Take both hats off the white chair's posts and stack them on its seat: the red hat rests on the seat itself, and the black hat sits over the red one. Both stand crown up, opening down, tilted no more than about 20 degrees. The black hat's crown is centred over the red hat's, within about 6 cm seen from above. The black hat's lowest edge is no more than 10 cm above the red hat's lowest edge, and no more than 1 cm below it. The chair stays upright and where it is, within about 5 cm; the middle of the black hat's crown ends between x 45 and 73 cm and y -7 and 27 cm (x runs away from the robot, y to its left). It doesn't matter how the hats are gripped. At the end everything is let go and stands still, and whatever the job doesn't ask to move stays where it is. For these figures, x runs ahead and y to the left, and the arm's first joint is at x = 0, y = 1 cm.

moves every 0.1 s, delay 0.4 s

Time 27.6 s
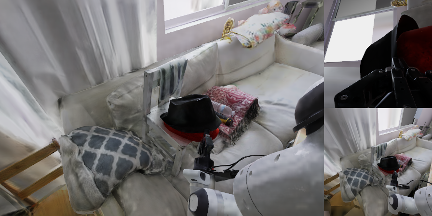C543 R542635355523471593487594532001e572545274

R498518502495500500499
R498518502495500500499
R498518502495500500540
R498518502495500499540
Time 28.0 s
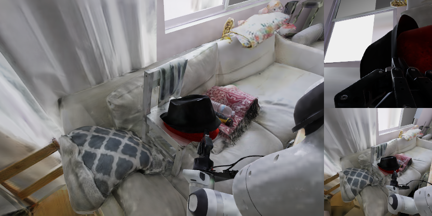C543 R542635355523472593487594532001e572545274

R499517503495500499540
R500509504498500499533
R500503504499500499523
R499499502500500499515
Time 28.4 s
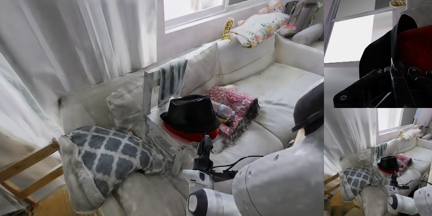C543 R541638354523474594486594530013e572546275

R498498501500499499505
R498498500
R498498500
R498498500
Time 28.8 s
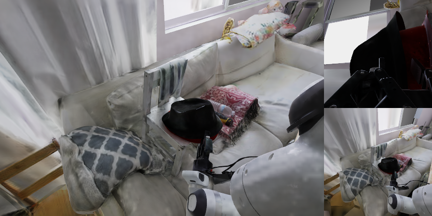C543 R542641355524476594487595528046e572547276

R499498500
R500498500
hold
R501498500
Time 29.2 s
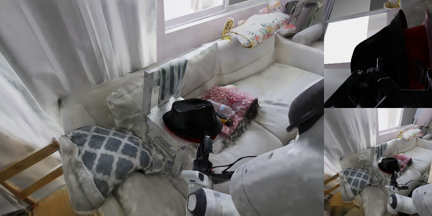C543 R542641355523476594487595528046e572547276

R501498500
R501498500
R500500494498500501500
R499501489495501501500
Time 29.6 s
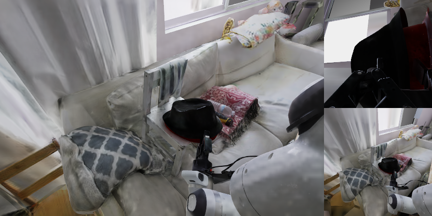C543 R541641355523476594487595528046e572547276

R497502481492501502500
R496503475489501503500
R496501473486501504500
R497499472484501504500
R499496476485502504500
R502492480487502503500
R505493488491503502500
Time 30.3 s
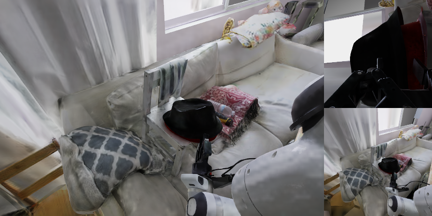C543 R539642350522484596485597520046e572543275

R508495495494503501500
R509498499496503501500
R510500501498503500500
R509500501498503500500
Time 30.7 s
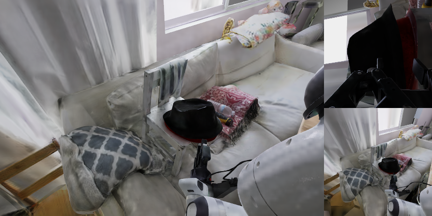C543 R536641343521497598482598507046e572535274

R507500500499503501500
R506500499499503501500
R504499499499503501500
R503499499
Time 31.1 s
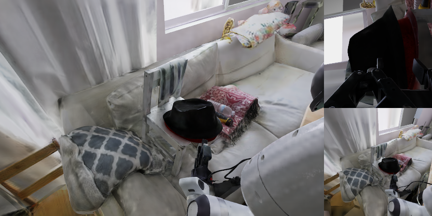C543 R537641343521499598482598505046e572531274

R501500499
hold
hold
hold
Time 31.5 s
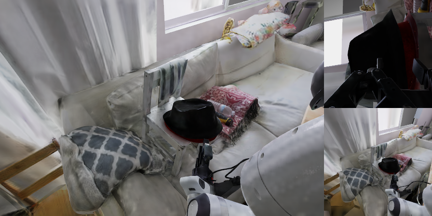C543 R538640342523500597482598505046e572531275

hold
hold
hold
hold
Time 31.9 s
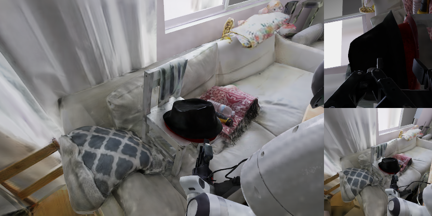C543 R538640342524500597482598504046e572530275

hold
hold
hold
hold
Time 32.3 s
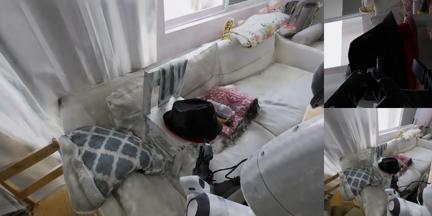C543 R538640342524500597482598504046e572530275

hold
hold
hold
hold
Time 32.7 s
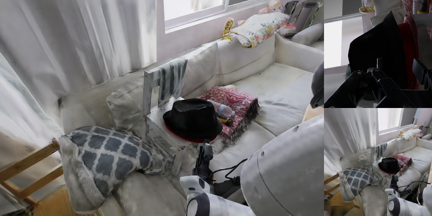C543 R538640342524500597482598504046e572530275

done
